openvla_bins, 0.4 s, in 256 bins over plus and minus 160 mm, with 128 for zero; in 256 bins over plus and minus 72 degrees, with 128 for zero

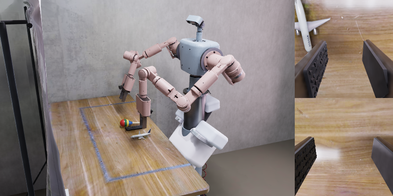R -192 6 2118, -34 92 20, -33 -32 89, 62. L -25 166 1696, 0 94 34, 34 32 -88, 38. Camera 873, 0 -94 -34

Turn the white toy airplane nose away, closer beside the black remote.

done
